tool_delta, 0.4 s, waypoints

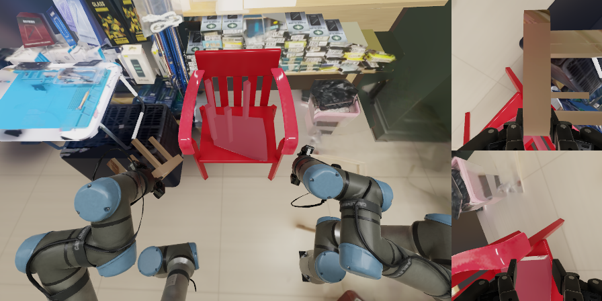R 229 714 334, 12 83 54, -36 55 -76, 48. L -271 639 261, -4 86 50, -66 -40 63, 31. Camera 1226, -5 88 48, 100 6 0

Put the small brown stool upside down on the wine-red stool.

R500500500500500500499 L440430494476474550469
